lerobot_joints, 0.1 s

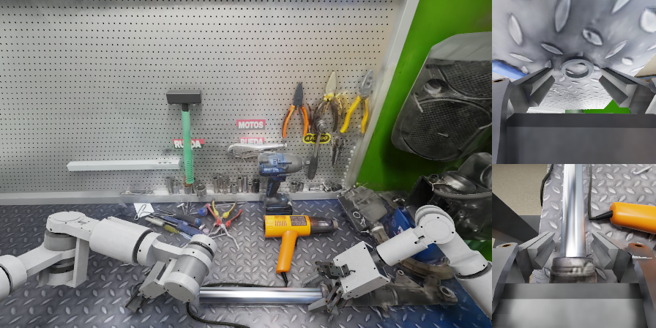R joints 115 -64 -95 -105 71 94 -44, 426 -175 33, 1 63 -78, 100 0 1, 56. L joints 25 87 -4 -93 -63 126 -1, 457 300 16, 17 62 -76, -96 27 0, 68. Torso joints 0. Base. Camera 103 -1 681, 83 0 -56, 0 -100 0
{"right_j1.pos": 114.6, "right_j2.pos": -64.1, "right_j3.pos": -95.4, "right_j4.pos": -105.3, "right_j5.pos": 70.5, "right_j6.pos": 94.0, "right_j7.pos": -44.0, "right_grip.pos": 75, "left_j1.pos": 25.5, "left_j2.pos": 86.9, "left_j3.pos": -4.3, "left_j4.pos": -93.4, "left_j5.pos": -63.1, "left_j6.pos": 126.1, "left_j7.pos": -1.1, "left_grip.pos": 91, "t1.pos": 0.0, "forward.pos": 0.0, "left.pos": 0.0, "turn_left.pos": 0.0}

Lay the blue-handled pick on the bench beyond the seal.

{"right_j1.pos": 114.6, "right_j2.pos": -64.0, "right_j3.pos": -95.3, "right_j4.pos": -105.3, "right_j5.pos": 70.5, "right_j6.pos": 94.2, "right_j7.pos": -44.0, "right_grip.pos": 81, "left_j1.pos": 25.5, "left_j2.pos": 87.0, "left_j3.pos": -4.4, "left_j4.pos": -93.4, "left_j5.pos": -63.2, "left_j6.pos": 126.2, "left_j7.pos": -1.1, "left_grip.pos": 100, "t1.pos": 0.0, "forward.pos": 0.0, "left.pos": 0.0, "turn_left.pos": 0.0}
